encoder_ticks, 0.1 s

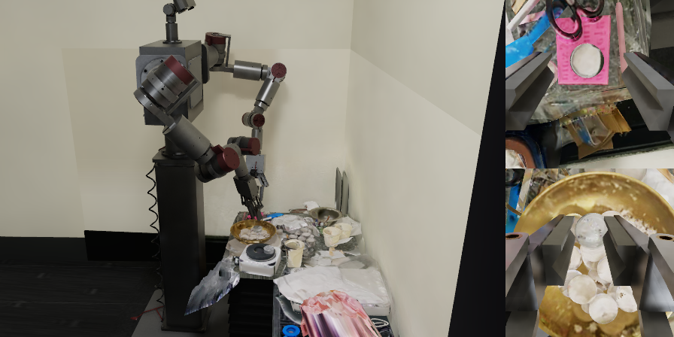R joints 134 -100 -143 -63 25 74 17, 254 2 97, 22 27 -94, 78 -62 1, 22. L joints 9 67 59 -110 -26 27 -49, 227 201 87, -3 -22 -97, -99 14 -1, 52. Camera 416 -1780 955, -9 93 -34, 100 10 0
3573,915,420,1328,2328,2895,2239,22,2148,2815,2714,797,1757,2351,1486,52

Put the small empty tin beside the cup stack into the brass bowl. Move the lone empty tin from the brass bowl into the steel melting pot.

3578,918,429,1303,2330,2923,2241,14,2148,2815,2714,797,1757,2351,1486,53
